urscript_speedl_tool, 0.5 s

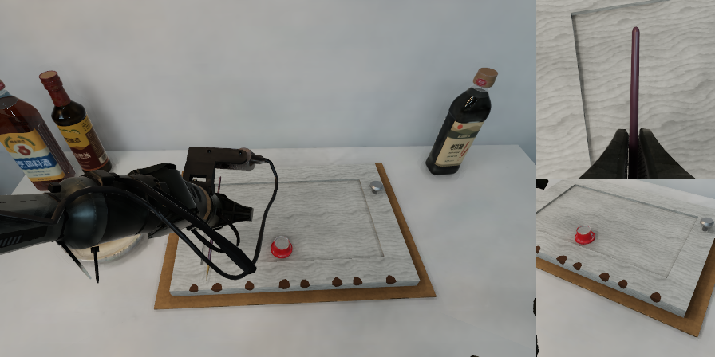R 236 341 111, -46 45 77, 86 0 51, 99. L -96 440 350, 8 82 57, 99 0 -14, 4. Camera 540, -1 72 70, 100 2 0

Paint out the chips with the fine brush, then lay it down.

speedl(in_tool([0.000, 0.000, 0.000, 0.00, 0.00, 0.00]), a=5) # right
rq_move(0) # right
speedl(in_tool([-0.034, -0.033, 0.024, 0.05, -0.02, -0.05]), a=5) # left
rq_move(255) # left
